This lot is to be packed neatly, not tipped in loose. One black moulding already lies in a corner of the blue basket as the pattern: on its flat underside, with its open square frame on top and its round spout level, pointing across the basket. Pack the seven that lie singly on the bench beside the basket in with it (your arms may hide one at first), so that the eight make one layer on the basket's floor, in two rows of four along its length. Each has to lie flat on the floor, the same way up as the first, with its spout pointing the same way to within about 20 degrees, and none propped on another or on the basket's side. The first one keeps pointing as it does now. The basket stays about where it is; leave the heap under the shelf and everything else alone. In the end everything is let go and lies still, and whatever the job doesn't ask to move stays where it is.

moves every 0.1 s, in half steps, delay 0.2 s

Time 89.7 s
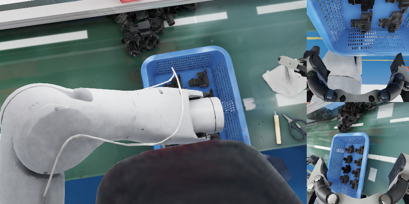C579 R588671315442554561580552530121e614684213 L524708260502599487599500514120e463594258

hold
hold
hold
hold
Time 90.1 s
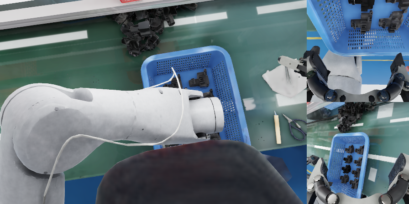C579 R588671315442554561580552530121e614684213 L524708260502599487599500514120e463594258

done
